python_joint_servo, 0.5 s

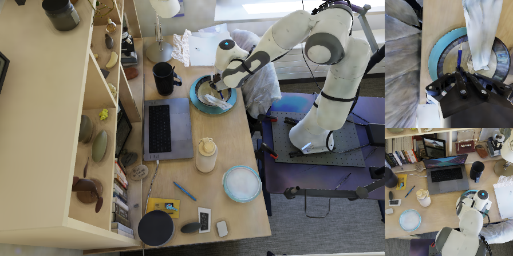R joints -21 14 -6 -138 1 152 41, 441 -233 58, 0 0 -100, 94 33 0, 10. Camera 550 603 1231, 2 -45 -89, -100 -6 1
arm.servo_j([-0.370, 0.250, -0.112, -2.401, 0.009, 2.652, 0.718])
arm.gripper.move(0.010)

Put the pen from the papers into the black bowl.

arm.servo_j([-0.366, 0.236, -0.113, -2.404, 0.013, 2.642, 0.719])
arm.gripper.move(0.023)
